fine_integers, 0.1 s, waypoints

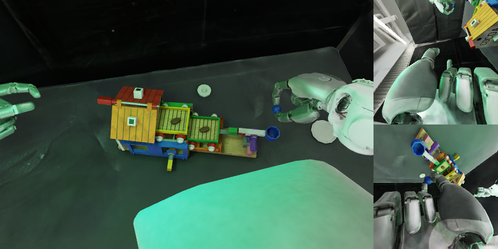R 430 -207 203, 9 32 -94, -97 23 -2, 18, tips -44 -81 196, -43 -108 197, -25 -78 97, -5 -81 91, 14 -86 82. L 479 313 312, -2 -99 -13, 83 6 -56, 39, tips -49 71 197, -48 119 197, -27 76 99, -5 78 94, 13 84 84. Camera 159 60 799, 41 -7 -91, -17 -98 0
42952,-20663,20309,-17692,22386,2799,1794,-4374,-8134,19628,-4292,-10828,19691,-2521,-7801,9688,-465,-8089,9150,1356,-8626,8166,47861,31251,31224,9475,17530,-15488,3947,-4932,7073,19694,-4826,11873,19725,-2651,7611,9855,-547,7843,9396,1284,8424,8394

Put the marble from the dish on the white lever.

40493,-19351,21023,-17438,22114,3505,165,-4380,-8125,19632,-4290,-10824,19689,-2524,-7806,9683,-465,-8089,9150,1356,-8626,8166,47866,31253,31188,9484,17571,-15500,4016,-4893,7168,19670,-4763,11704,19687,-2651,7611,9855,-547,7843,9395,1277,8435,8384
